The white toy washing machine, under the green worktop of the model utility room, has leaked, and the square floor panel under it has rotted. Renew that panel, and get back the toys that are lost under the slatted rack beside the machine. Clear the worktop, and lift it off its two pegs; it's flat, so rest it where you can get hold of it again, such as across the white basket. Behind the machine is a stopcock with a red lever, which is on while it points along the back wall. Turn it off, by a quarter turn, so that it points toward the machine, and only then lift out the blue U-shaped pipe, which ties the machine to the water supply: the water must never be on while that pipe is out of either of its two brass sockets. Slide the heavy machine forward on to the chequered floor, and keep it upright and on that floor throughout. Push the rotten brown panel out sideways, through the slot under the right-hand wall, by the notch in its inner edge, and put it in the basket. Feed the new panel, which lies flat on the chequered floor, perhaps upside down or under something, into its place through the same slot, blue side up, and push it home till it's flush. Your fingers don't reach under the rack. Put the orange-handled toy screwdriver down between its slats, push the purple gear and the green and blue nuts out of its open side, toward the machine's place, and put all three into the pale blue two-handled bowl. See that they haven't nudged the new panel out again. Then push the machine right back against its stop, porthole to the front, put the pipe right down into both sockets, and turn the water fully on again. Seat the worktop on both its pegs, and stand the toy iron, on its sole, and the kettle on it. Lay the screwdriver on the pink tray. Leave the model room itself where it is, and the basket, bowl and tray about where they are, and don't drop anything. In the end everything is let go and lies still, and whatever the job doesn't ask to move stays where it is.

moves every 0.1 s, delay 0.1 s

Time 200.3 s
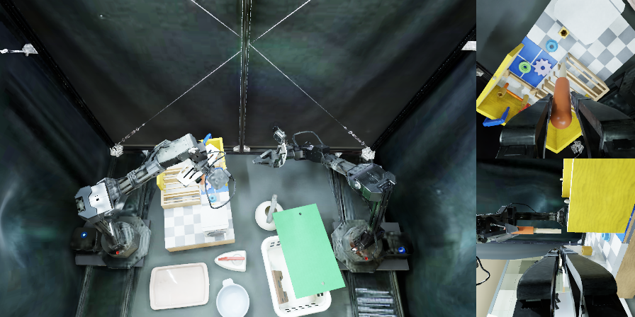C563 R517755374401497484497600505000 L473731346506600495436500423020

R502507504497502498500
R502506504497502499500
R502505503
R501504502
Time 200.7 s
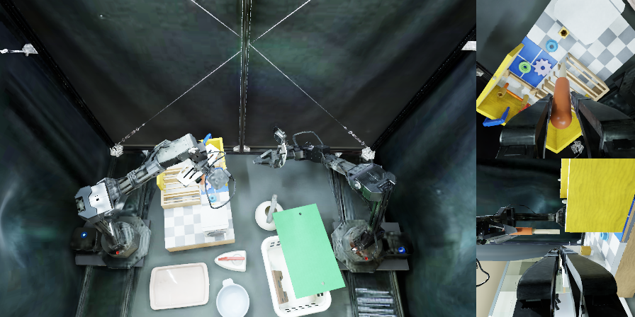C563 R517756374401498485498600504000 L473731346506600495436500423020

R501504501
R500503500
R500502500
R500503501
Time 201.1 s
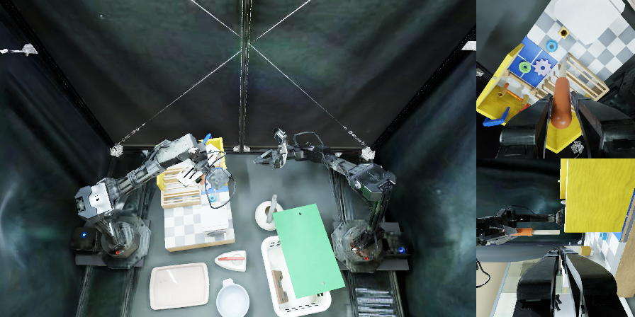C563 R518757374401498485498600503000 L473731346506600495436500423020

R500502500
R500502500
R500502500
R500502501
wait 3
L499486496499498498490
L499472493498496497490
L496477478498495496490
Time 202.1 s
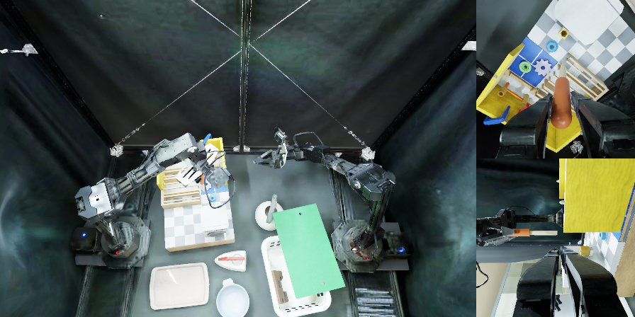C563 R518757374401498486498600503000 L473728345507600495437501422020

L495491467497495496490
L493497458498496495490
L494499469498498496490
L494503470498498497490
